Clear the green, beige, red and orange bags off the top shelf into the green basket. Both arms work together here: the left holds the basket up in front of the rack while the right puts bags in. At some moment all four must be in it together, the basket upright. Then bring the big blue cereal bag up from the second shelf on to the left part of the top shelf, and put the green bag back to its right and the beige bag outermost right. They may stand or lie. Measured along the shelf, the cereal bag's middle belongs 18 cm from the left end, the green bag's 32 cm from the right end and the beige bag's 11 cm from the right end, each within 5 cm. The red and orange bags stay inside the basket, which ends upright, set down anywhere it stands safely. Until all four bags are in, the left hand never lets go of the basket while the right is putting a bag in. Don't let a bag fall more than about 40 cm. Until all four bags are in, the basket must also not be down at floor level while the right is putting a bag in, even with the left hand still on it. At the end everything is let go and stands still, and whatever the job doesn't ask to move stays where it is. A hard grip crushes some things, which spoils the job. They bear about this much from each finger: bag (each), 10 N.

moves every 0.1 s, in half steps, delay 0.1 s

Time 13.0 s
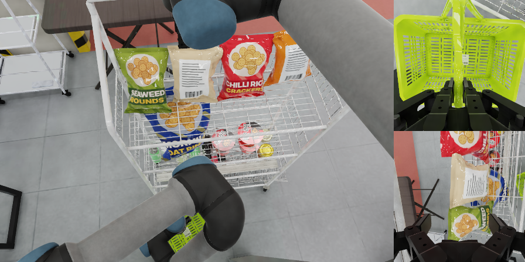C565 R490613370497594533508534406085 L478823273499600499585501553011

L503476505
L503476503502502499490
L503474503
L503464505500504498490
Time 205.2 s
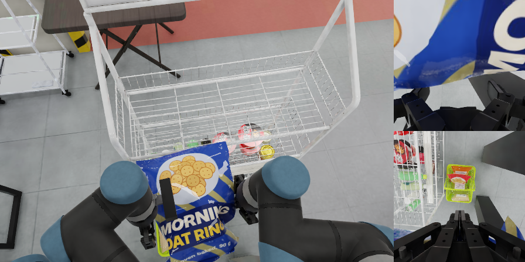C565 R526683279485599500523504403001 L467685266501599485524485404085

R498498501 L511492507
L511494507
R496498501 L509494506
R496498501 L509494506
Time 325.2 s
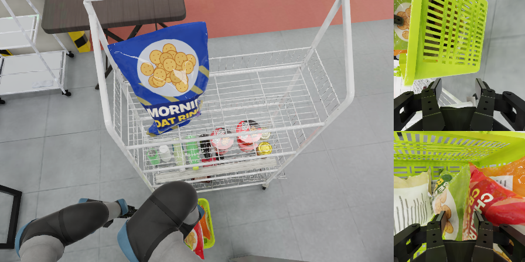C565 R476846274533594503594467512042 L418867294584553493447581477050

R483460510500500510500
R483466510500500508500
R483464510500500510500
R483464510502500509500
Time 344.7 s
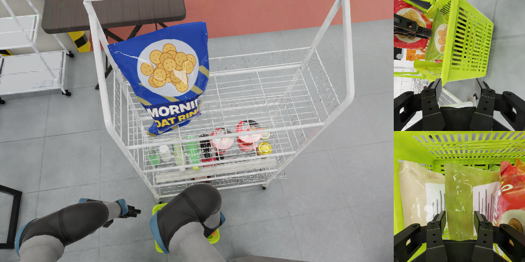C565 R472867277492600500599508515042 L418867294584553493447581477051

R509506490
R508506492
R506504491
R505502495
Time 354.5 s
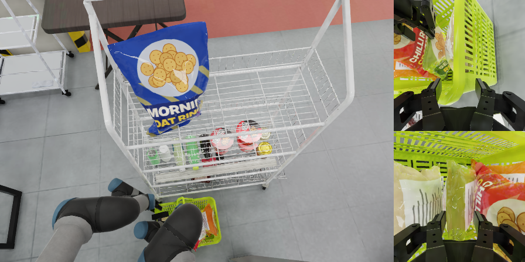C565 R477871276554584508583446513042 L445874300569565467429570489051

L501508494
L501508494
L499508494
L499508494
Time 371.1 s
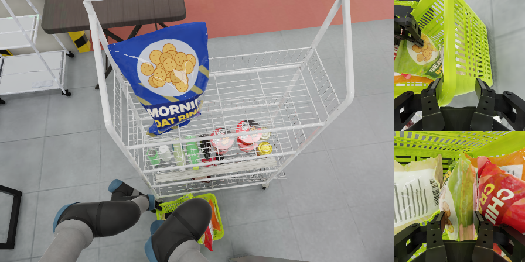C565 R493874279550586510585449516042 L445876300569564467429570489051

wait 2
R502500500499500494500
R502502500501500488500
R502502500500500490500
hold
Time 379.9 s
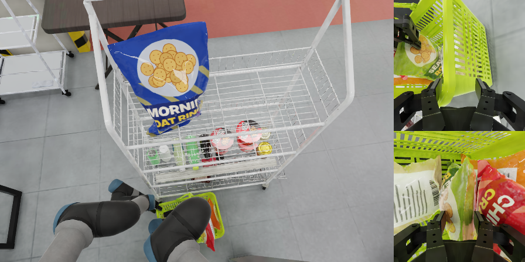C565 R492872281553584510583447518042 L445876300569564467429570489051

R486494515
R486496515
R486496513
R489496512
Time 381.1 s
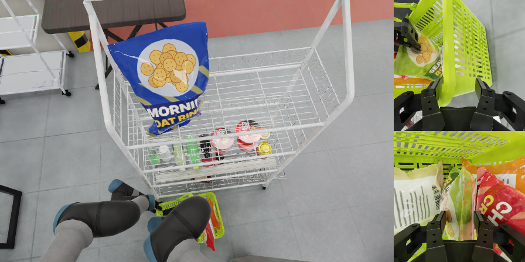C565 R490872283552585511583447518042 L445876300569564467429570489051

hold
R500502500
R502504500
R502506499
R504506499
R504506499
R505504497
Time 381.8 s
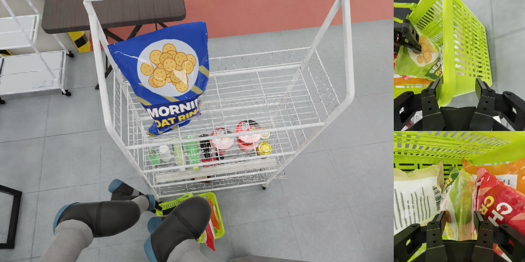C565 R490872284552585511583447518042 L445876300569564467429570489051

R505504497
R505502497
R503502497
R503502497
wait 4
R502502500
R502504500
hold
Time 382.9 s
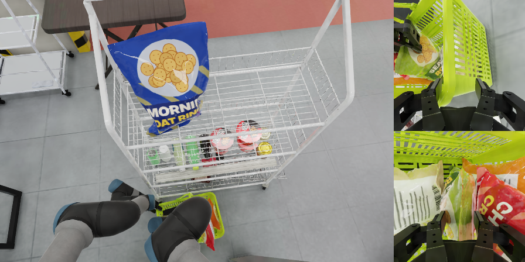C565 R491873283552585511583447518042 L445876300569564467429570489051

hold
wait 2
R502502500
R502504500
hold
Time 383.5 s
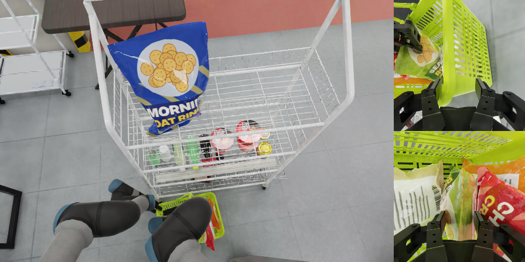C565 R491873283552585511583447518042 L445876300569564467429570489051

hold
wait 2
R502502500
R502504499
hold
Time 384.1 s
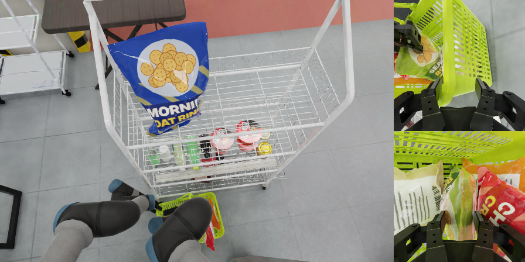C565 R491874283552585511583447518042 L445876300569564467429570489051

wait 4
R502502500
hold
hold
hold
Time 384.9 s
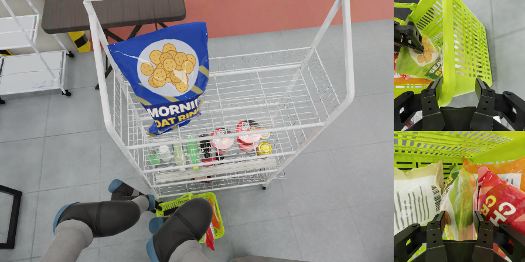C565 R491874283552585511583447518042 L445876300569564467429570489051

hold
R500502500
R502504500
R502504500
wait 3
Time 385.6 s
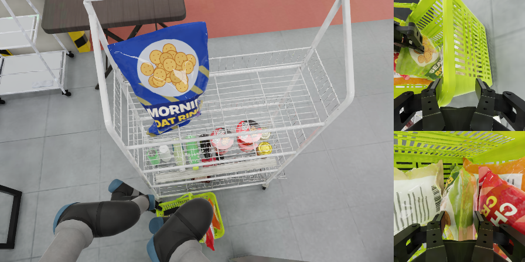C565 R492875283552585511583447518042 L445876300569564467429570489051

R502502499
R502504499
R502504499
hold
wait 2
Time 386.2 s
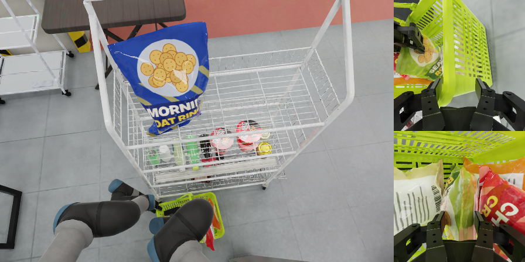C565 R492875283552585511583447518042 L445876300569564467429570489051

hold
R502504499
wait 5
R502502499
hold
hold
hold
hold
R504502499
R505502497
R505502497
R503502497
R503502497
R503502497
R503502497
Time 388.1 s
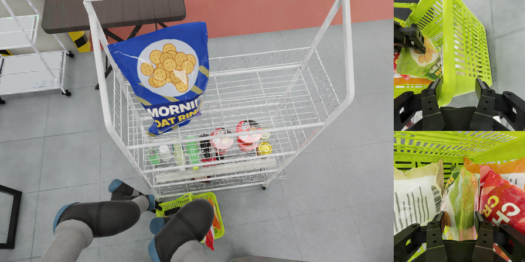C565 R492876283551585511583447518042 L445876300569564467429570489051

R503502497
R503500497
R503500497
R503500497
R503502497
R503502497
R503500497
R503500497
R503500497
R505502497
R505502495
R505502495
R505502495
R505502495
R505502495
R505502495
R505502495
R505502495
R505502495
R505502495
R505502495
R505502495
R505502495
R505502495
R505502495
R506502493
R508504492
R508504494
R508502494
R508502494
R508502494
R506502493
R506502493
R506502493
R506502493
R506502493
R506502493
R506502493
R506502493
R506502493
R506502493
R508502492
R508504492
R508504492
R508504492
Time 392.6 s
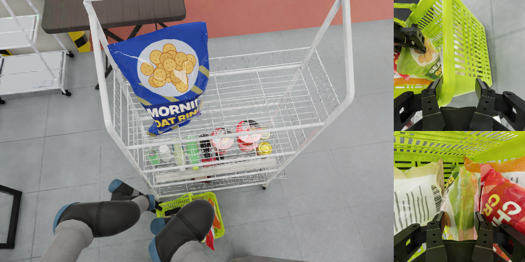C565 R492876283551585511583448517043 L445876300569564467429570489051

R508502492
R508502492
R508502492
R508502492
R508502492
R508502492
R508502492
R508502492
R508502492
R508502492
R508502492
R508502492
R508502492
R511504490
R511504490
R510502492
R510502492
R508502492
R508502492
R508502492
R508502492
R508502492
R508502492
R508502492
R508502492
R508502492
R508502492
R503498495
R496494499
R494490499
R493488496500500502500
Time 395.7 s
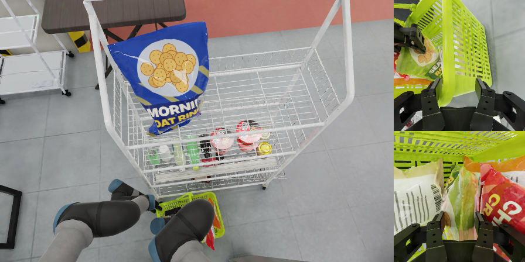C565 R492876283552585511583447518043 L445876300569564467429570489051

R488488497
R484488498499500506500
R482490500
R482492500499500506500
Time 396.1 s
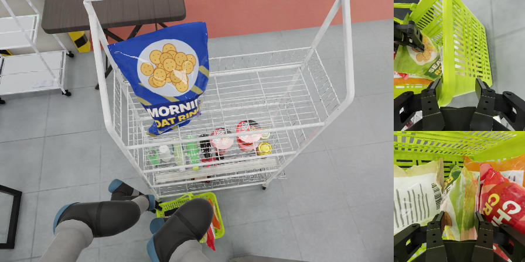C565 R492875282550586510584449518043 L445876300569564467429570489051

R483494502501500506500
R484494504
R484492504
R484492506499500504500
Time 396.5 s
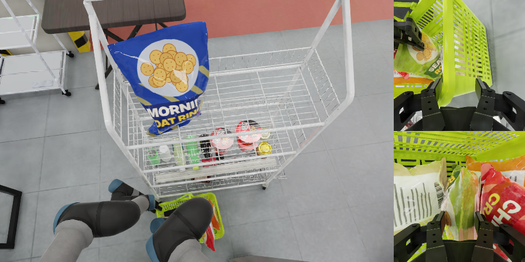C565 R491874281548587510585451518043 L444876300569564467429570489051

R482492506
R483492504501500506500
R483492504
R482492506
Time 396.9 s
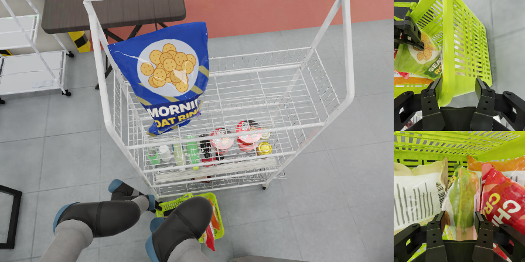C565 R490874281547588509586452518043 L444876300569564467429570489051

R482494506499500504500
R482494506
R480492505
R482492506501500504500
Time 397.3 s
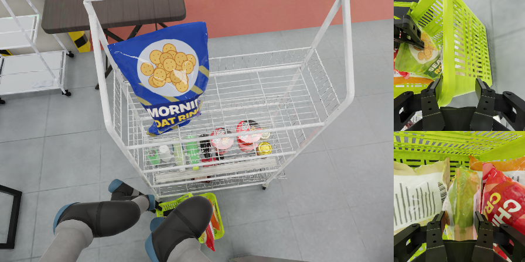C565 R489874281546588508587453518042 L444876300569564467429570489051

R482492506
R484494506
R484492506501500504500
R484492504
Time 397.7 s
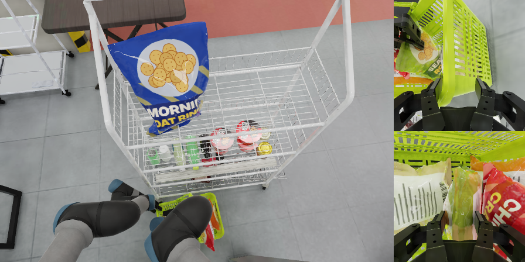C565 R488874281545589508587454518042 L444876300569564467429570489051

R484494504
R486496507
R488496507
R489496503
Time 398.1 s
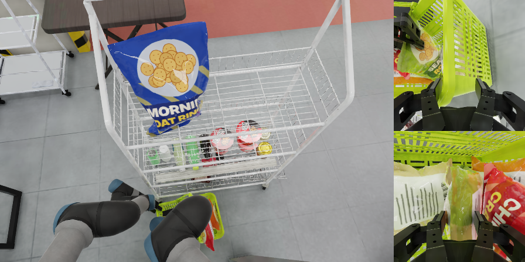C565 R488873281544589508588455518042 L444876300569564467429570489051

R489496503
R493496504
R495496503
R497498503
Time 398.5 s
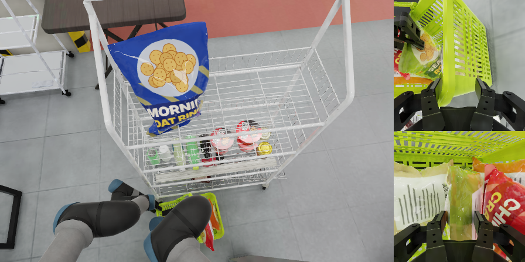C565 R487873281544590508588456518042 L444876300569564467429570489051

hold
hold
hold
hold
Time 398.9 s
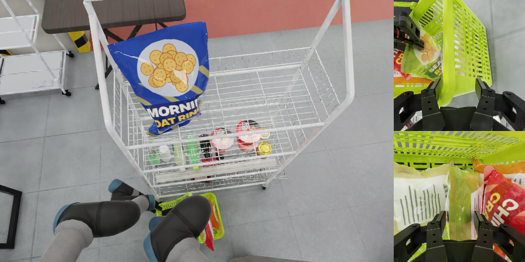C565 R486873282543590509588456518042 L444876300569564467429570489051

R502498500
R504496501500500498500
R508492502501500496500
R509488504501500494500
R511486505501500494500
R511486505502500492500
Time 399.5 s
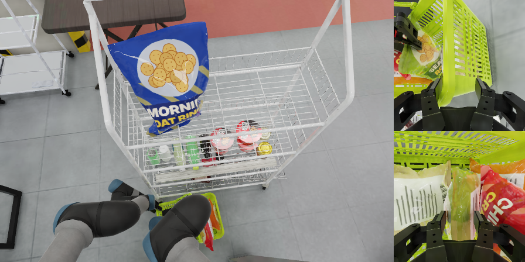C565 R488871282545589509587454518042 L444876300569564467429570489051

R512486503502500492500
R512486503502500492500
R510486500501500494500
R510486500501500494500
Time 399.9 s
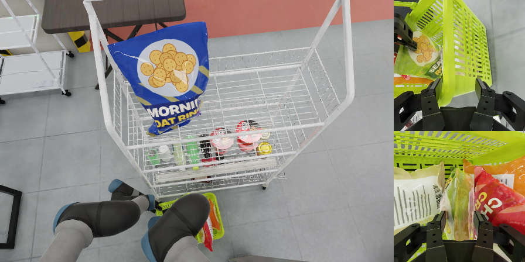C565 R490869283549587510585450517042 L444876300569564467429570489051

R508488500501500494500
R506492499
R504496499
hold
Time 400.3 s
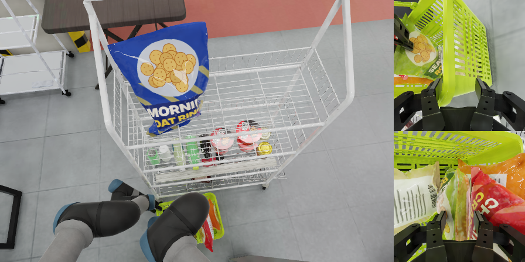C565 R491867283551585511583447517042 L444876300569564467429570489051

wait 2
R500500500
R500504500
R500508500
R500512500
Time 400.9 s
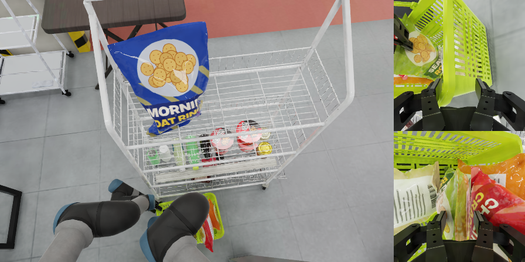C565 R491867283552585511583447517042 L444876300569564467429570489051

R502512499
R505512497
R505512497
R505512497
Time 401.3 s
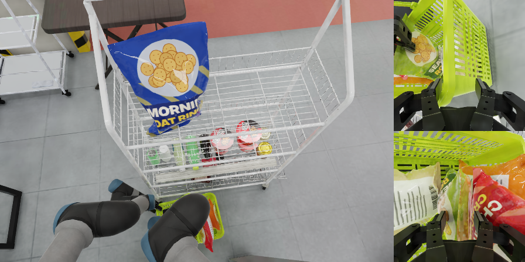C565 R491869283551585511583447517042 L444876300569564467429570489051

R505510497
R505510495
R505510495498500501500
R505510497
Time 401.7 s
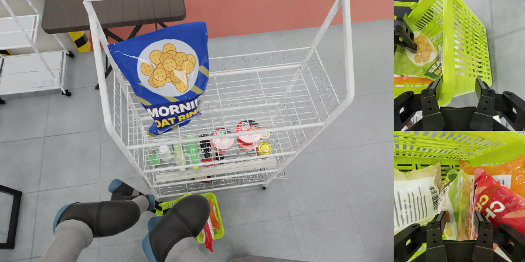C565 R491870283551585511583447517042 L444876300569564467429570489051

R505508497
R507508496
R507508496
R507510498
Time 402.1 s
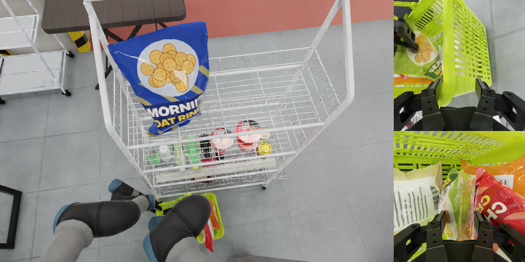C565 R491871283551586510584448517042 L444876300569564467429570489051

R507510498
R507510498
R507508498
R507510498
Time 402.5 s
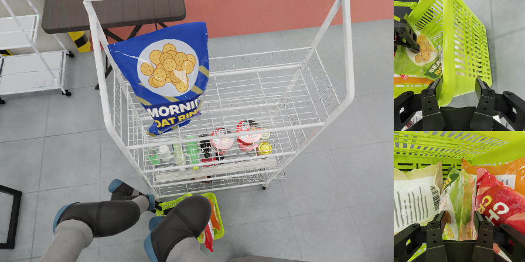C565 R491872283551586510584448517042 L444876300569564467429570489051

R507510498
R507510498
R507508498
R507506496
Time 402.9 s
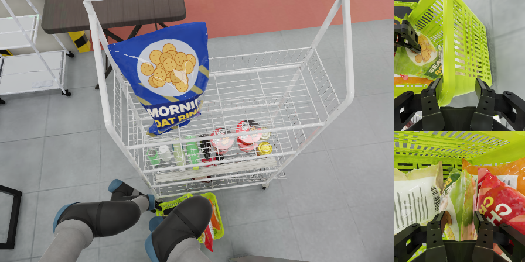C565 R491873283551586510584448517042 L444876300569564467429570489051

R507506496
R507504498
R507504498
R505502497
R503502497
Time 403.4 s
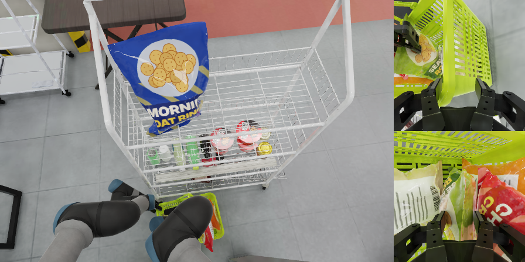C565 R492873283551586510584448517042 L444876300569564467429570489051

hold
hold
hold
hold
R502502499
R503502497
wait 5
R502502500
R502504499
hold
hold
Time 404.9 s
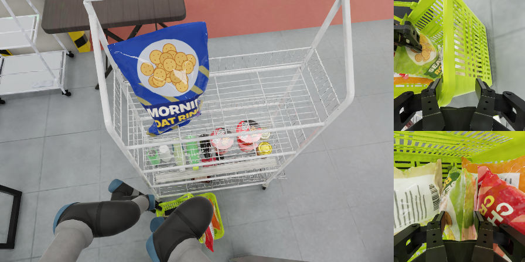C565 R492874283551585510584448517042 L444876300569564467429570489051

hold
hold
hold
R502502500
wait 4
R502502500
R502504500
hold
hold
hold
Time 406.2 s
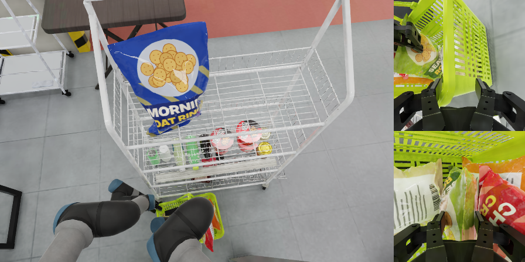C565 R493875283551586510584448517042 L444876300569564467429570489051

hold
R504502501
R504502499
R504502499
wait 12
R504502499
R507502498
R507502498
R505502497
R505502497
R505502497
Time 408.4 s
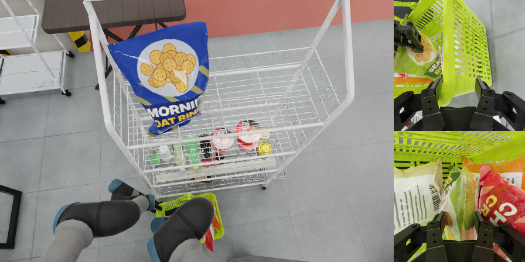C565 R493875283551586510584448517042 L444876300569564467429570489051

R505502497
R505502497
R505502497
R505500497
R505500497
R505500497
R504502499
R504502499
R504500499
R505500497
R505500497
R507502498
R507502496
R507502496
R507502496
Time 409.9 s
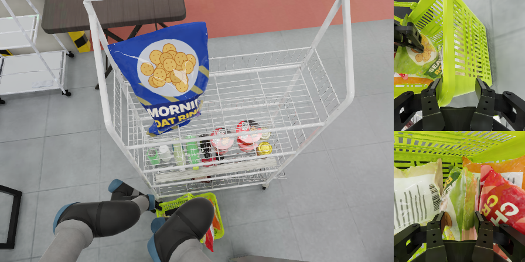C565 R493875283550586510584449517042 L444876300569564467429570489051

R507502496
R507502496
R507502496
R507502496
R507502496
R507502496
R507502496
R507502496
R507502496
R507502496
R507502496
R507502496
R507502496
R510504494
R510504494
R510502494
R510502494
R510502494
R507502496
R507502496
R510502494
R510502494
R507502496
R507502496
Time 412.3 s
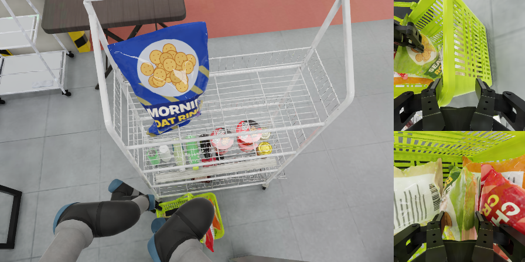C565 R493875282550586511584449517043 L444876300569564467429570489051

R509502496
R510502494
R508502494
R508502494
R508502494
R510502494
R510504492
R510504492
R510504492
R510502492
R510502492
R510502492
R510504492
R510504492
R510502492
R510502492
R510502492
R510502492
R510502492
R510502492
R510502492
R510502492
R510504492
R510504492
R512504493
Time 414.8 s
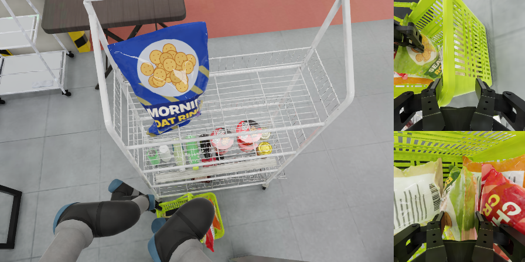C565 R493876282550586511584449517043 L444876300569564467429570489051

R512502493
R512502493
R511502490
R510502492
R510502492
R512502493
R510502492
R510502492
R510502492
R510502492
R510502492
R503496497
R496490499500500500500
R494486499
R494484499
R492484500
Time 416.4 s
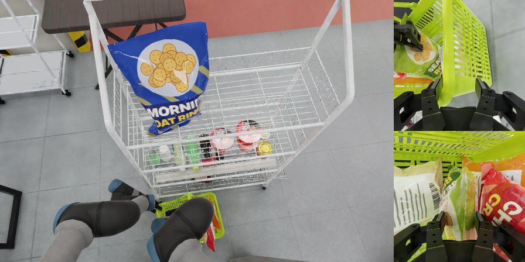C565 R493874282550586511584449517043 L444876300569564467429570489051

R491484502
R489484503
R487482503
R484482504
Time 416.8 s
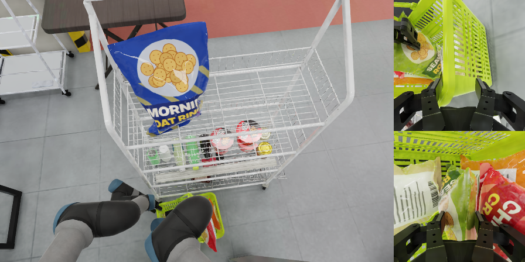C565 R493872281551586510584448517043 L444876300569564467429570489051

R484482504
R486488507
R488492507
R490494508
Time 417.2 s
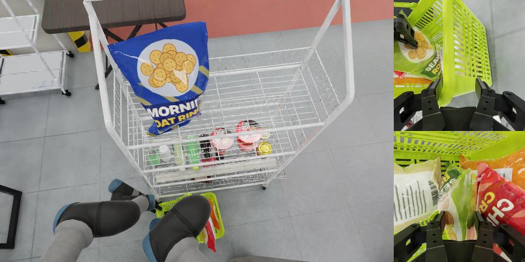C565 R492870281551586510584448517042 L444876300569564467429570489051

R490494506
R490494506
R493496504
R495498503
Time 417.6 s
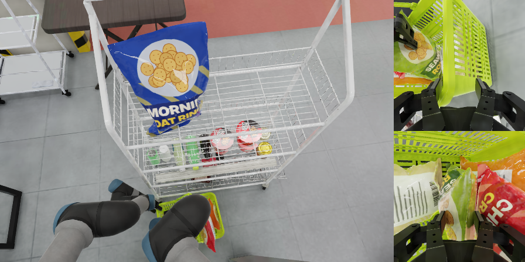C565 R492870282550586511584449517042 L444876300569564467429570489051

R495498503
R498500501
hold
hold
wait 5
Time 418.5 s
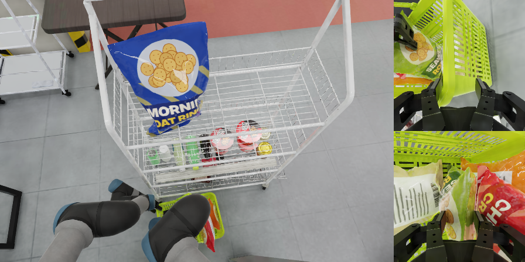C565 R491870282550586511584449517042 L444876300569564467429570489051

hold
hold
hold
hold
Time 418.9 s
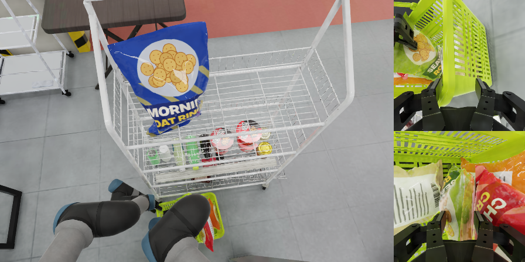C565 R491870282550586511584449517042 L444876300569564467429570489051

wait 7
R500502500
R501506502
R501508502
R501508502
R503506503
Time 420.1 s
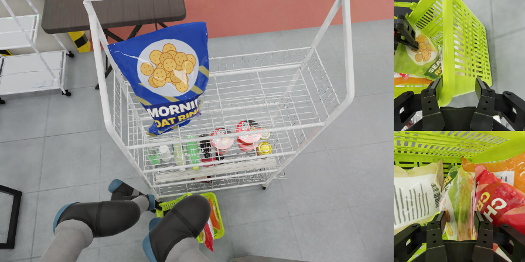C565 R491871282550586511584449517042 L444876300569564467429570489051

R503506503
R503506503
R503504503
R505504503
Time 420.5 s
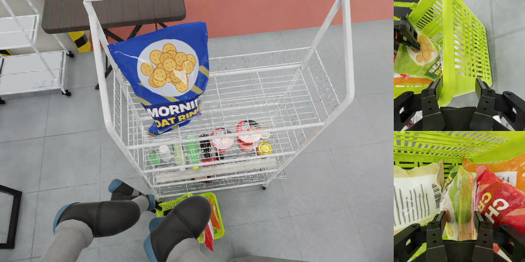C565 R491872282550586511584449517042 L444876300569564467429570489051

R505504503499500498500
R505506503
R503504503
R506504501
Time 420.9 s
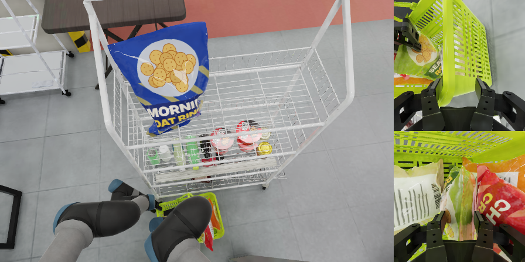C565 R491873283551586510584448518042 L444876300569564467429570489051

R506504501
R505504503
R505504503
R505504503
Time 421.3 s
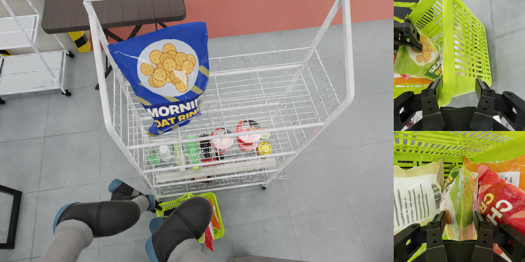C565 R492873283551586510584448518042 L444876300569564467429570489051

R506504501
R505502503
R506500501
R503500503
